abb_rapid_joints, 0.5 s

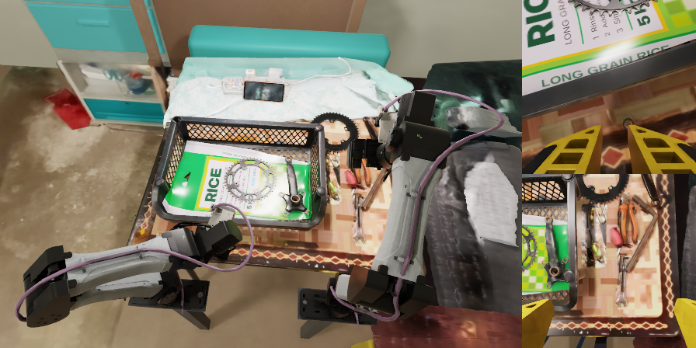R joints -12 77 98 -82 -5 -11, 278 -276 304, 49 -2 -87, 0 -100 2, 94. L joints -60 49 23 -38 -26 -38, 157 101 57, 58 -12 -80, -26 -96 -4, 20. Camera -167 -31 922, 53 3 -85, 7 -100 1
T_ROB_R: MoveAbsJ [-11.9,76.8,98.0,-82.3,-4.8,-11.0], vmax, fine, tool0;
T_ROB_R: g_MoveTo 94.4;
T_ROB_L: MoveAbsJ [-60.5,48.7,22.5,-37.9,-26.5,-38.4], vmax, fine, tool0;
T_ROB_L: g_MoveTo 19.6;

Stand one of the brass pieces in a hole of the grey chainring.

T_ROB_L: MoveAbsJ [-60.0,52.4,19.7,-30.6,-25.6,-38.5], vmax, fine, tool0;
T_ROB_L: g_MoveTo 19.3;
